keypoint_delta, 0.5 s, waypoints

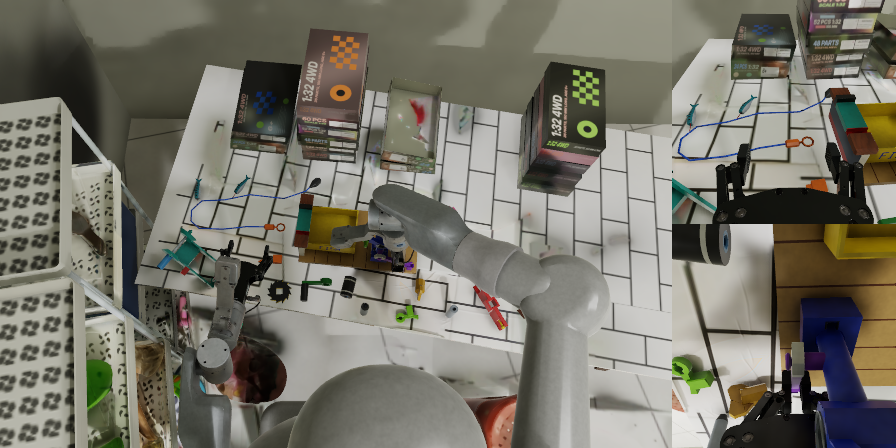R 165 1195 398, 17 98 -3, 13 0 99, 8. L -168 1111 394, 14 27 95, 99 0 -15, 69. Camera 1236, 1 93 38, 100 -2 0

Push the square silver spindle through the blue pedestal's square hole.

R544449474453506491468501542
